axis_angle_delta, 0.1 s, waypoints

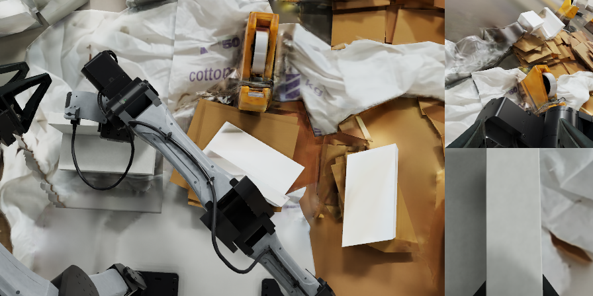R 342 253 108, -3 47 -88, 100 0 -3, 22. L 330 275 433, 76 -54 -37, -42 -83 36, 48. Camera 148 2 983, 17 1 -98, 5 -100 0

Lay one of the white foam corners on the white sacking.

right position: 0.1 0.2 -0.1; rotation: -0.30 -0.59 -0.75 0.6; gripper: 1.7
left position: 0.1 0.2 -0.4; rotation: -0.48 0.87 -0.08 1.9; gripper: 4.8
